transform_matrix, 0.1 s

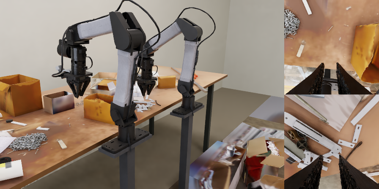R 241 -189 62, 6 -3 -100, -27 -96 1, 33. L 250 248 157, 8 2 -100, 16 -99 -1, 26. Camera -580 854 454, 60 -74 -29, -78 -63 0
right matrix: 0.961 -0.268 0.062 0.241 -0.267 -0.963 -0.031 -0.189 0.068 0.013 -0.998 0.062; gripper: 0.033
left matrix: 0.984 0.163 0.076 0.250 0.162 -0.987 0.021 0.248 0.079 -0.009 -0.997 0.157; gripper: 0.026

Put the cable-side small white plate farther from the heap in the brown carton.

right matrix: 0.951 -0.277 0.135 0.253 -0.273 -0.961 -0.050 -0.215 0.144 0.010 -0.990 0.061
left matrix: 0.984 0.163 0.075 0.250 0.162 -0.987 0.021 0.248 0.077 -0.009 -0.997 0.156
